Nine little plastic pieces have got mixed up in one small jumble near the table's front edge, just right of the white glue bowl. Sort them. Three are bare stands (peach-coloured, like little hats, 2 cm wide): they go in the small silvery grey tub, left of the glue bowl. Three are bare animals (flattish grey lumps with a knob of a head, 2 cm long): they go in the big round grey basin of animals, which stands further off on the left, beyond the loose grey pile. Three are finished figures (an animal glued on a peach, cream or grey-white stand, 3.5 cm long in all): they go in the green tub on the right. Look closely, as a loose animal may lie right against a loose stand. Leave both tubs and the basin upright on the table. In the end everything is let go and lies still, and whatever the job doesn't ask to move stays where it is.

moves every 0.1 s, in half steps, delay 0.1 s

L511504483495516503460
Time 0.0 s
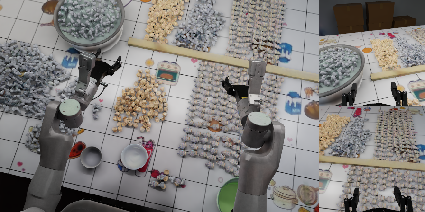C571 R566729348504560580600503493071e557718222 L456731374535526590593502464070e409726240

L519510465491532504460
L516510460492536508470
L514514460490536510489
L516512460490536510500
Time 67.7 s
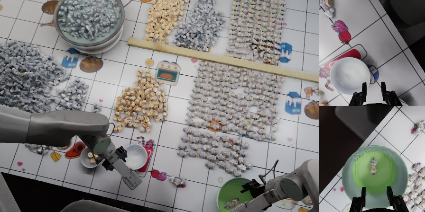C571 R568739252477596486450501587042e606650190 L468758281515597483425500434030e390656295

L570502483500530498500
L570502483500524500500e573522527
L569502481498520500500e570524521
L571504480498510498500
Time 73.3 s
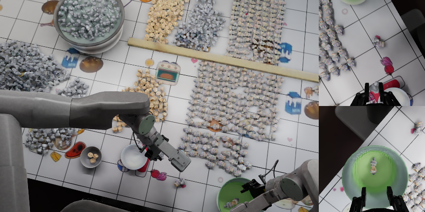C571 R568739252477596486450501587042e606650190 L501745290527594478437500423019e406665301

L477470544494478493490
L471474564496472493490e444508479
L469480566496472493490
L469490562496472493490
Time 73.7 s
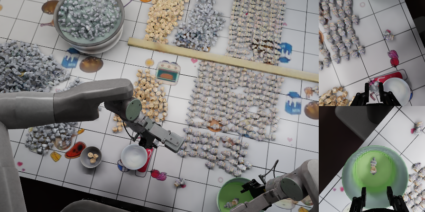C571 R568739252477596486450501587042e606650190 L496740299534592480449500414019e398665299

L469494564496472493490
L471498564496474493490
L472498568498474492490
L472498568498472492490
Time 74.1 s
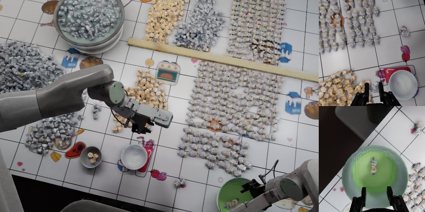C571 R568739252477596486450501587042e606650190 L491739311542589485466500406019e390666295

L471498566496472493490
L471500566498472492490
L470500568498472492490
L469500566498474492490
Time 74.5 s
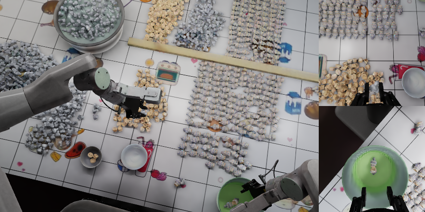C571 R568739252477596486450501587042e606650190 L485738326550586493487500401019e385668292

L472500568500474492490
L471500566500472492490
L471500566500472492490e489520488
L469502566500474492490e492522490
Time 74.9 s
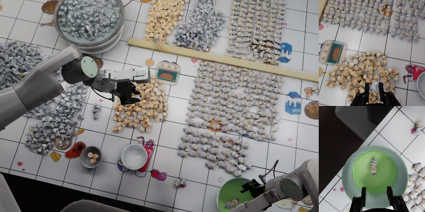C571 R568739252477596486450501587042e606650190 L480738338555583502503500400019e383669290

L471502566500472492490
R475500509 L472502568501472494490
R450500517500502500500 L469500566501474494490
R433500521500502500500 L471500566500474492490
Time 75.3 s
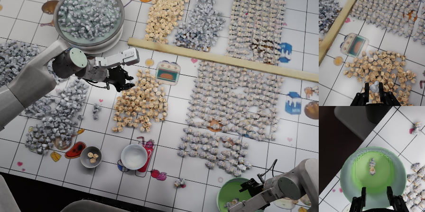C571 R564739254477597487452501588042e607650193 L474738354558580515525500403019e382672288

R433502521 L473500565502474491490
R431504521500500502491 L473502565503474493490
R432504519500502502491 L475502563503474493490
R432506517500502500494 L475500565503474493490
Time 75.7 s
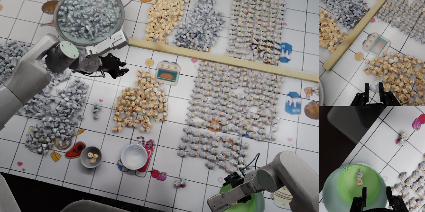C571 R551739259477597488455500589035e608651204 L468738368558576528543500410019e382675288

R432508517 L475502565505474493490
R432508517498500500500 L475500565505474493490e512524499
R432510517e492522567 L474502561503474493490
R432514517500500502500e488524568 L475502563504474491490
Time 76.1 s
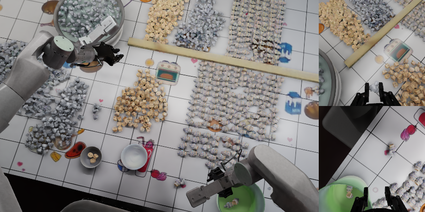C571 R540740262477597488457501590034e607653215 L463737380556573540557501418019e384677288

R431520513498502502500 L475502563505474493490
R437526512498502500500 L473502563505474495490
R439532511500502500500 L477500562505474493490
R447544501 L475502563505474493490
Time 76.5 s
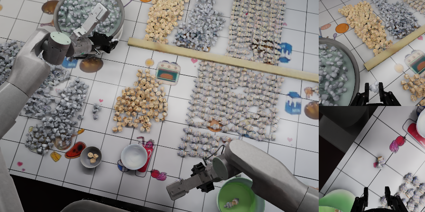C571 R526745267477597490460500592034e604658229 L457737395549568554574501432019e389681290

R454552496498502500500 L472504561505474495490
R474536493 L485502536503484497490
R480534492 L488508529502490498490
R481538496 L485510534502492498490
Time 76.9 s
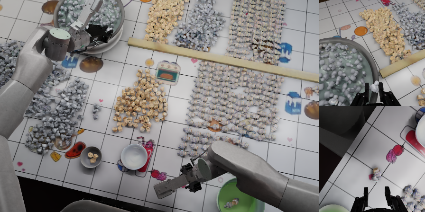C571 R520752266476597490461500592034e601662236 L453738403544566562581500442019e393682291

R482538492498502500500 L481510537502492498490
R489524494 L491504523
R491522496 L495508513
R492524500 L497508513
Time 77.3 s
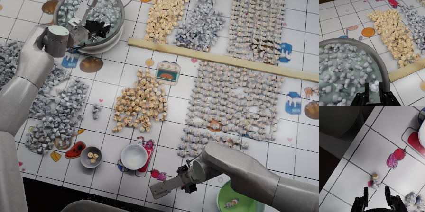C571 R517758266476597490462500592034e599666239 L449739409542564564584500445019e397682293

R491522498 L496510511
R493518497 L496508511
R493518497 L498508509
R493518497 L498506509
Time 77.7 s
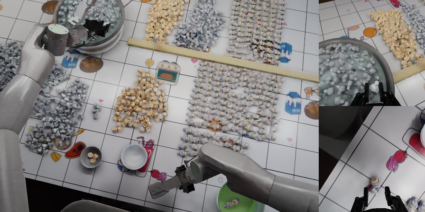C571 R516761266476596490462500592034e598668240 L448741411542565564584500445019e400682295

R493516497 L498506509
R495514497 L497506507
R498508498 L499502504500498500518
R498504498 L502500502500500500517
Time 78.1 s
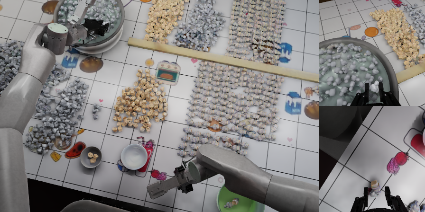C571 R515764266476596490462500592034e597669241 L447742413541565564584500446022e402682296

L504500499500500500513
hold
hold
hold
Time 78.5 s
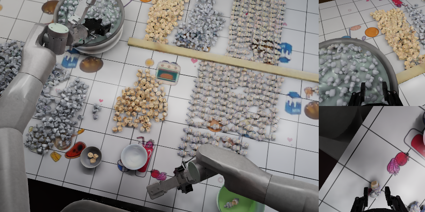C571 R515764266476596490462500592034e597669241 L448742413541565564584500446035e402682296

hold
hold
hold
hold
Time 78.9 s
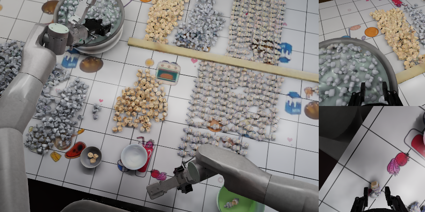C571 R515764266476596490462500592034e596670241 L448742413541565564584500446035e402682296

hold
R496506499
R494510499
R493508497
R498508498
R500512500
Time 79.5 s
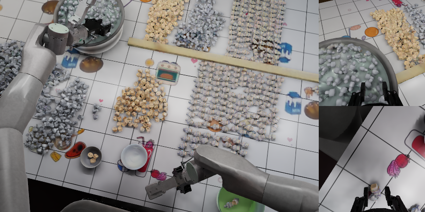C571 R514766266476597490462500592034e596671242 L448742413541565564584500446035e402682296

R500514500
R498514498
R498514498
R500514498
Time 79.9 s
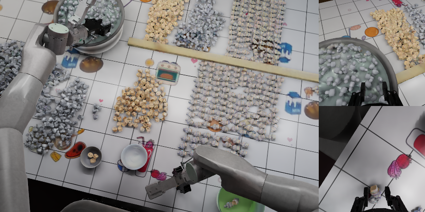C571 R514769266476597490462500592034e595672242 L448742413541565564584500446035e402682296

R500512498
R500510498
R498504498500502500474
R500502498500502500474
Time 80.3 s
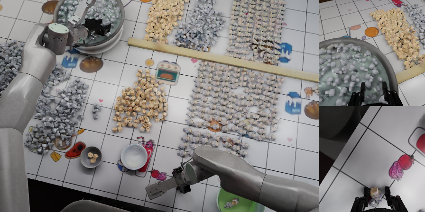C571 R514771266476597490462500593024e595673242 L448742413541565564584500446035e402682296

R498498498500500500484
R498498498498500502487
R498498498498500502487
R500500500500500500487
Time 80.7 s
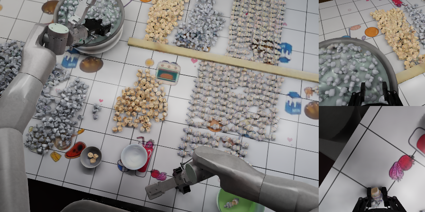C571 R514771265476596490462501593022e595673242 L448742413541565564584500446035e402682296

hold
hold
hold
hold
R506472501 L513488477498514502500
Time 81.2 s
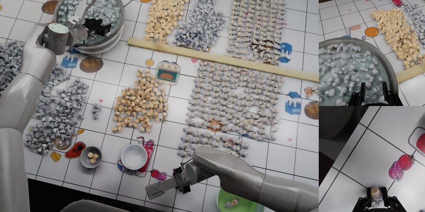C571 R514771266476597490463500593022e595673242 L448742413541565564584500446035e402682295

R512446499 L525476454495526503500
R524432509 L524476452497526505500
R535434509 L520482459499522504500
R541436509 L522490458497520505500
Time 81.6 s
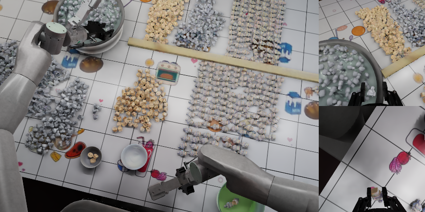C571 R517761265476596489462501592022e598668239 L452739404549567555575500434035e396680294

R547438508 L520492459497520505492
R551440509 L522494458497520505492
R555444508 L520496459497520505495
R535466509 L513496477498512502500
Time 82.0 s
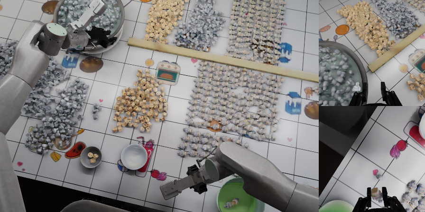C571 R526749265476596489462501592022e603660230 L456738396554570546565500424028e393678293

R540470504 L518496469498516502500
R552464493 L526498449497526505500
R541472499 L519498463499518504500
R542478495 L519498463499518504500
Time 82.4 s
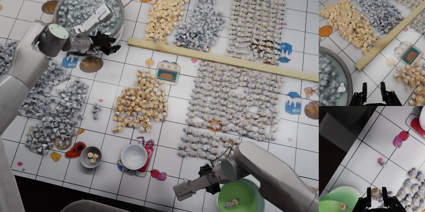C571 R534743264476596489462501592022e606655221 L461738388558572537554500416028e391676292

R554478484 L525500447497526507500
R568480481 L533502437497532507500
R567486479 L533502437497530507500
R566494475 L531504438498530509500
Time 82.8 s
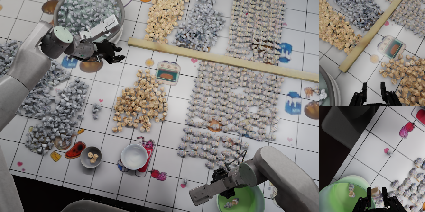C571 R546739260476596489461501592022e608652207 L467739375561576523536500407028e389675292

R567498471 L533504437498532509500
R566506467 L533506437499530506500e504502501
R565512467 L535508437499530506500e504504501
R552530466 L537508435499532506500
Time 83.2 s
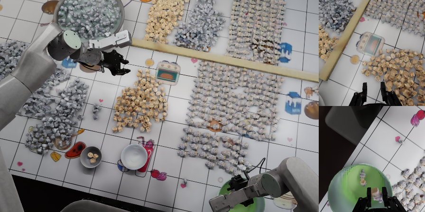C571 R557739255476596490461500592022e607650195 L472740364560579511518500402028e389674293

R540546469 L535510435500532508500
R513560475 L537508437500532508500
R494568483 L537510435499532506500
R483570487 L537510437501532506500
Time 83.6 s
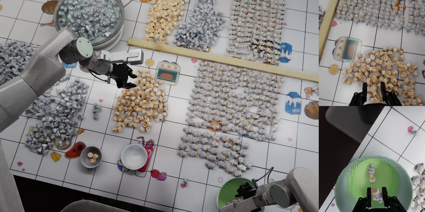C571 R563750250476597491463499593022e606650192 L479742350556583496493500400028e391673294

R483570487 L535512435502532508500
R485562487 L537510435502532508500
R487554488 L535510435502532508500
R492530493498500500514 L535510435502532508500
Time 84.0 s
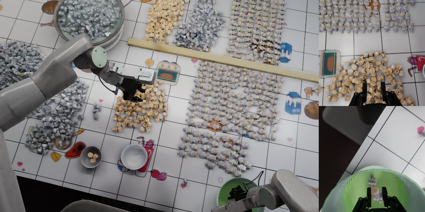C571 R560761249476597491463500593022e607652197 L484745338550585486474500403028e394673295

R497510495498500500509 L535512435504532507500
R507472503500500500506 L533512437503532505500
R513444505 L531512438503530505500
R513454512 L522506460503518503500
